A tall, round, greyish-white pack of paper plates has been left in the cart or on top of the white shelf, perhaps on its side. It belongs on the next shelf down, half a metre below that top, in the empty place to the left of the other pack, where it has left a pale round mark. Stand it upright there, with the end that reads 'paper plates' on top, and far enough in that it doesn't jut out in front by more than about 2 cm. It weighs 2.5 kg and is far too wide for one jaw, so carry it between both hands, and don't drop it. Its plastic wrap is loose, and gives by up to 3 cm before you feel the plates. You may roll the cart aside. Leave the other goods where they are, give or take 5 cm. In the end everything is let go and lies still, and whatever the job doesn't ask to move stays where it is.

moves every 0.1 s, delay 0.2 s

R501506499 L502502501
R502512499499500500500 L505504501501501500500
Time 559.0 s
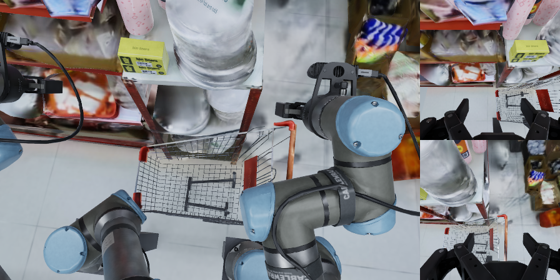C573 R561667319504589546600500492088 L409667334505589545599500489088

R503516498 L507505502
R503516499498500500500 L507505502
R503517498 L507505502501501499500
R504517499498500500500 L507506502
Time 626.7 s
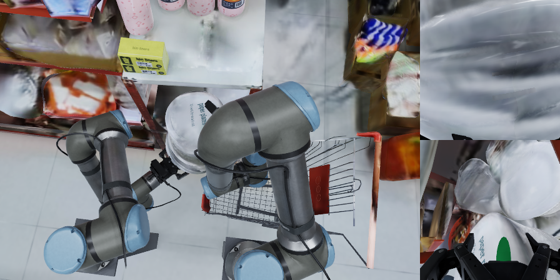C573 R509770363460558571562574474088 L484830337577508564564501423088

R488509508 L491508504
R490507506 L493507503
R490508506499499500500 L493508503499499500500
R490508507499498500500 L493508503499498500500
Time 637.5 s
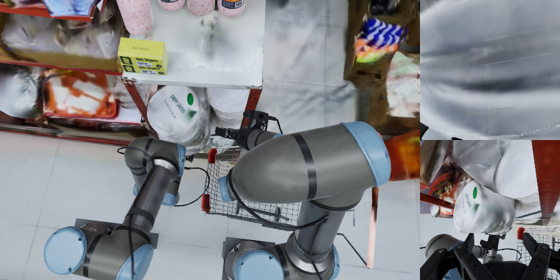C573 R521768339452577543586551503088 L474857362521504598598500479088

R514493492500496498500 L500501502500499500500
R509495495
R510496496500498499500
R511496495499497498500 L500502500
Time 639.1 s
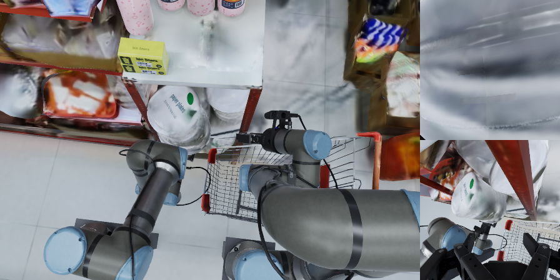C573 R539761332450580534587547516088 L474858363519502598598500481088

R511496498500497499500 L500504499
R509498498 L500503499
R509497499 L500503499
R509498499500499500500 L499503499
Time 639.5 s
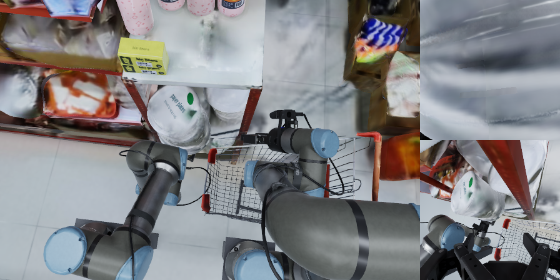C573 R543759332450580532586546519088 L474859363519502598598500482088

R508497499 L499503499
R507498499500498499500 L500503499
R506498499 L500502499
R507498499 L500502499
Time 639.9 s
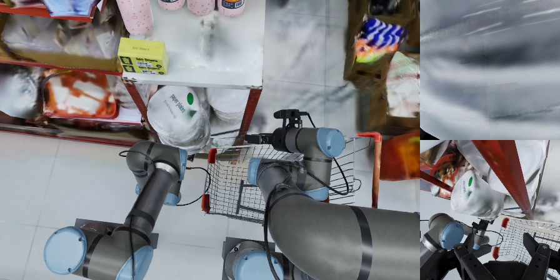C573 R546759331449580531586546521088 L474860363519502598598500481088

R506499499500499499500 L500502499
R505499500 L500502499
R504499500 L500502499
R505498499
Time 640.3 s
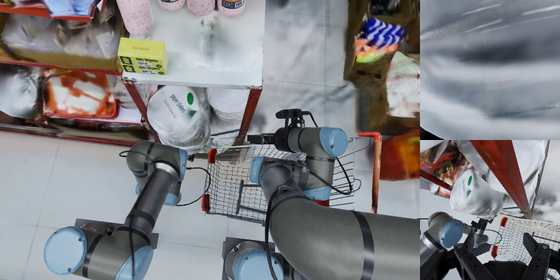C573 R547758331449581531586546522088 L474860363519503598598500482088

R504498499
R504499500500499500500
R504499500 L500501500
R504499500
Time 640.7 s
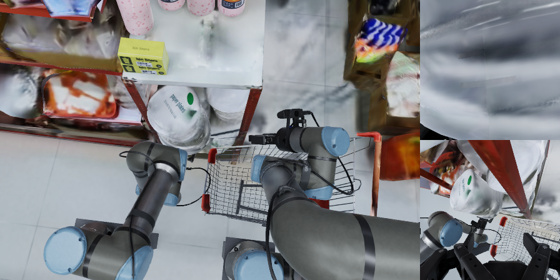C573 R548758331449581530586545523088 L474861363518503598598500482088

R504500499
R503499500
R502500499 L500501500
R501500500 L500502500
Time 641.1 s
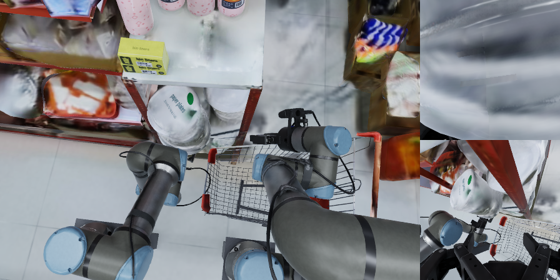C573 R549757331449581530586546523088 L474861363518503598598500482088

L500503499
L500503499
L500503499
hold
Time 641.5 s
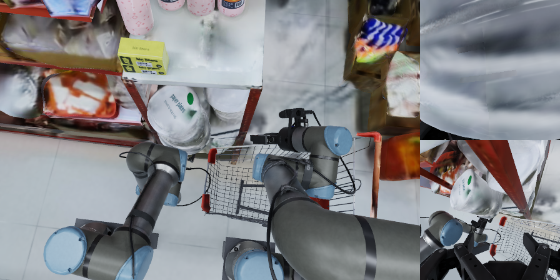C573 R550757331449581530586546523088 L474861363518503598598500482088

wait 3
L499500494
L498500488500499500500
L498500483
L498500487
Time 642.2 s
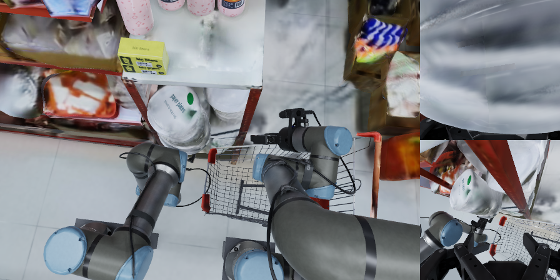C573 R550757331449581530586545523088 L474862362518503598598500482088

L498499488500499500500
L498499487500498500500
L498499484
L498499484499498500500
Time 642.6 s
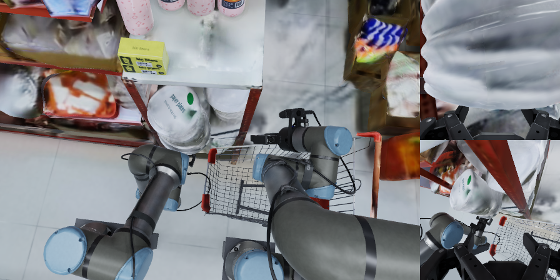C573 R550757331449581530586545523088 L473862357517503599599500483088

L498498484
L499497487499498501500
L498493490
L498490490500498500500
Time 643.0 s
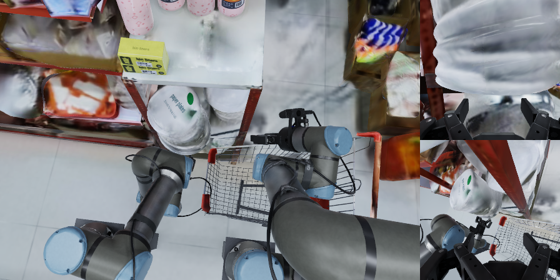C573 R550757331449581530586545523088 L473862351515504599599500485088

L498488490
L499486493499498500500
L499485497499498500500
L499484499499498500500
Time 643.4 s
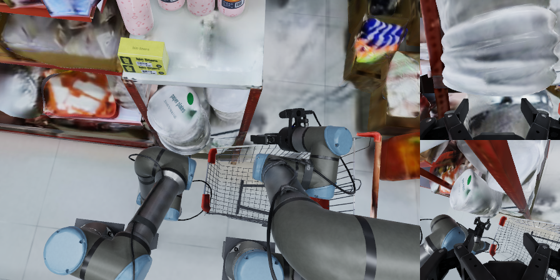C573 R550757331449581530586545523088 L472859347513505599599500487088

L500484500499498500500
L499483500
L500482500498498500500
L499483500
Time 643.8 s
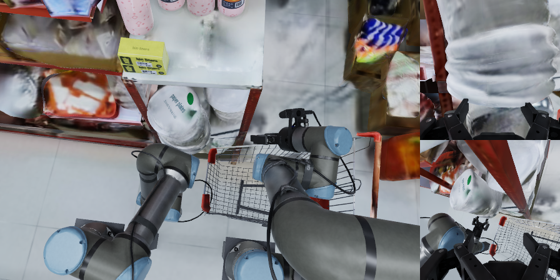C573 R550757331449581530586545523088 L471854346510507599599500490088

L500484502499498500500
L499485503
L500487508500498500500
L500490511
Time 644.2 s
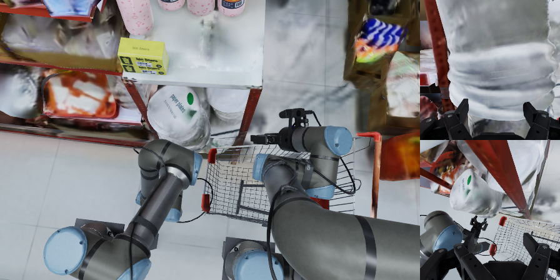C573 R550757331449581530586545523088 L471848346508509599600500492088

L501494514
L501496512
L501498512
L501498512
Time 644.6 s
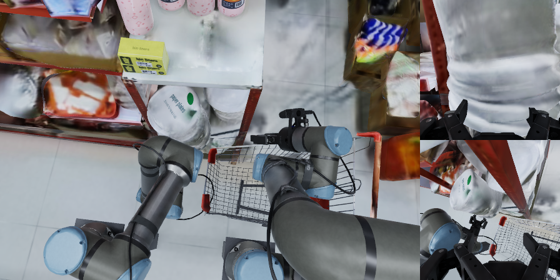C573 R550757331449581530586545523088 L471845349507509599600500493088

L501499513
L501498514
L500498516
L500498518
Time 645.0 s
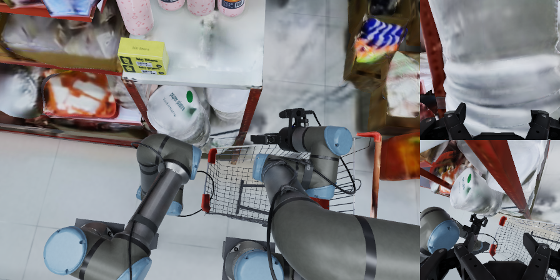C573 R550757331449581530586545523088 L472845353507509599600500493088

L500498515
L501499515
L501498516
L500498518
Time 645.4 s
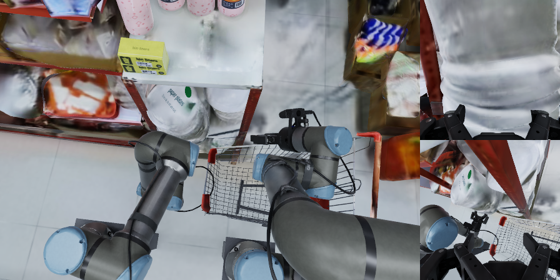C573 R550757331449581530586545523088 L472845358507509599600500493088

L500498516
L500498515
L500498514
L500498512
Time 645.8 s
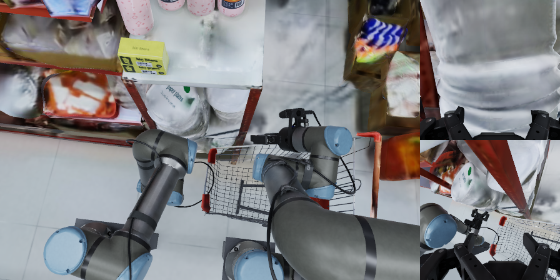C573 R550757331449581530586545523088 L472845363507509599600500493088

L500498511
L500499511
L500498511
L500498510
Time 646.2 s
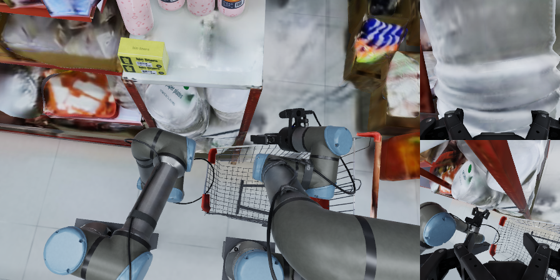C573 R550757331449581530586545523088 L472845367507509599600500493088

L500498507
L500498507
L500498507
L500498508
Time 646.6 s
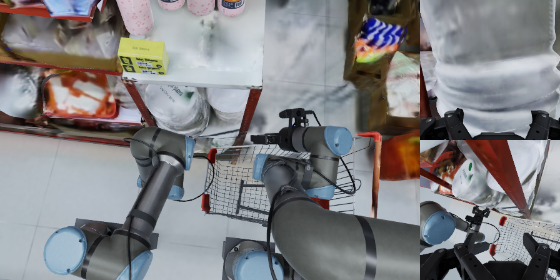C573 R550757331449581530586545523088 L472845369507509599600500493088

L500498507
L500498506
L500498506
L500498506
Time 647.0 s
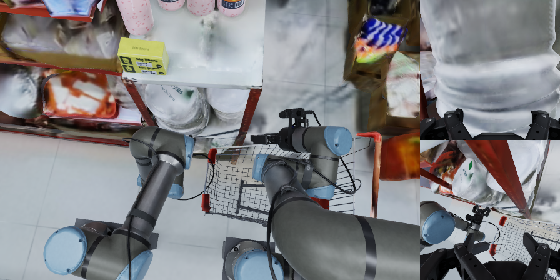C573 R550757331449581530586545523088 L472845371507509599600500493088

L500498506
L500498505
L500498505
L500498505
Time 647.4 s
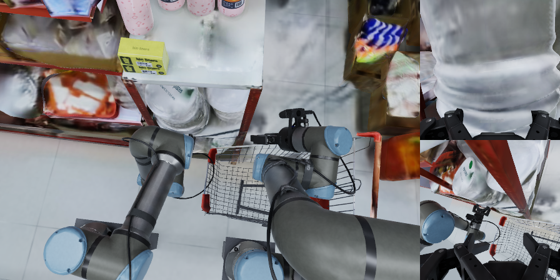C573 R550757331449581530586545523088 L472845372507509599600500493088

L500498505
L500498505
L500498505
L500498505
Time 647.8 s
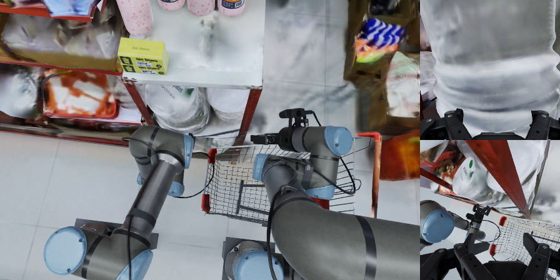C573 R550757331449581530586545523088 L472845373507509599600500493088

L500498505
L500498505
L500498505
L500498504
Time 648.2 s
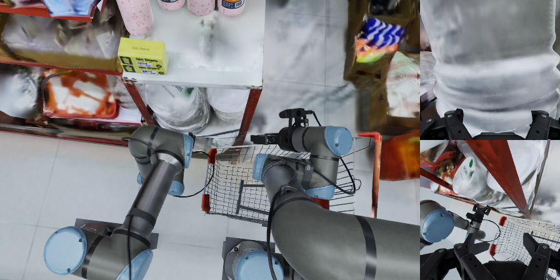C573 R550757331449581530586545523088 L472845374507509599600500493088

L500498503
L500498503
L500498502
L500498502
hold
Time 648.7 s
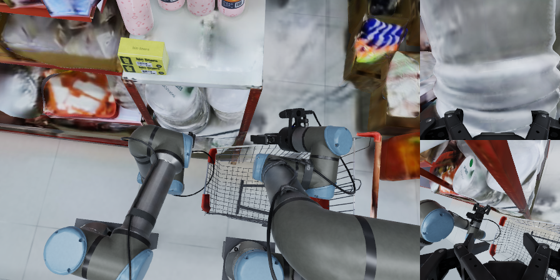C573 R550757331449581530586545523088 L472845375507509599600500493088

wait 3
L499500495
L499499490
L499500484
L499501482
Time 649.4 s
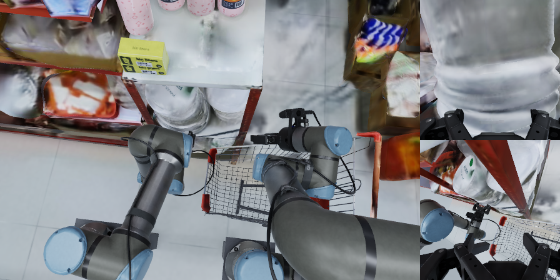C573 R550757331449581530586545523088 L472845375507508599600500493088

L499501481
L499502486
L499502486
L499502485498499500500
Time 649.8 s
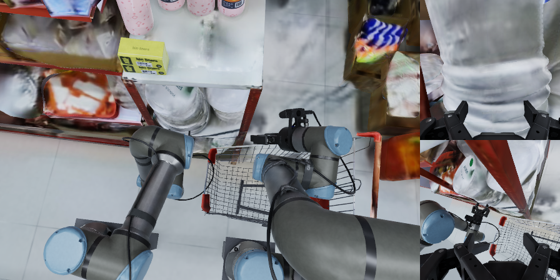C573 R550757331449581530586545523088 L471844369507508599600500493088

L499501481
L499500482
L499499484
L499501485
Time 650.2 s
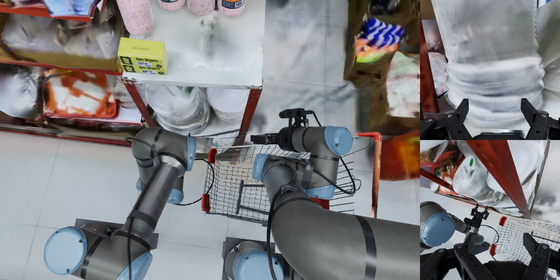C573 R550757331449581530586545523088 L471844364506509599600500494088

L499502486
L499502487
L499501487
L499501487
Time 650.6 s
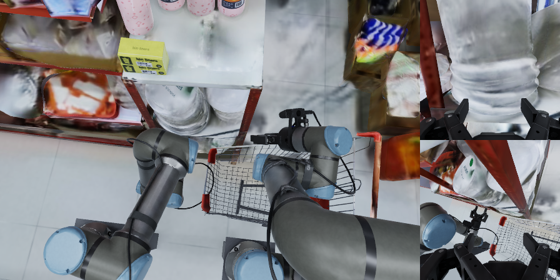C573 R550757331449581530586545523088 L471843360506509599600500494088

L499501488
L499502490
L499502491
L499502491
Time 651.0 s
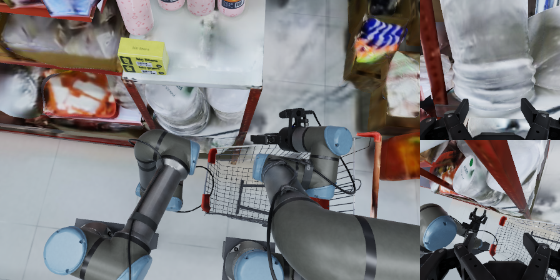C573 R550757331449581530586545523088 L471842356506509599600500494088

L500502491
L500502492
L499502493
L499502494
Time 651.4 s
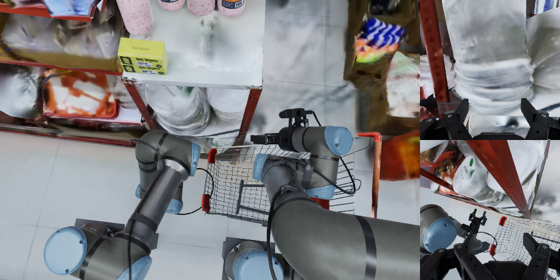C573 R550757331449581530586545523088 L471842354506509599600500494088

L499502494
L500502494
L499502494
L499502495
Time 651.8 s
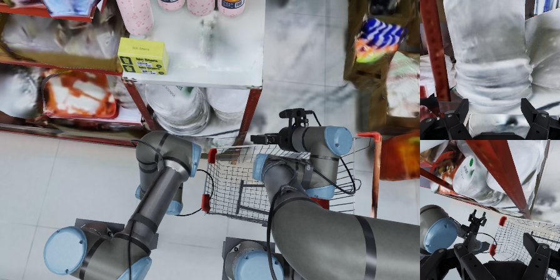C573 R550757331449581530586545523088 L470842353506509599600500494088

L499502495
L500503495
L500503495
L499502495
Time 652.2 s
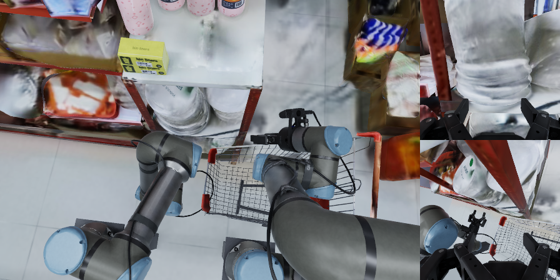C573 R550757331449581530586545523088 L470842352506509599600500494088

L499502495
L499502494
L500502495
L500502495
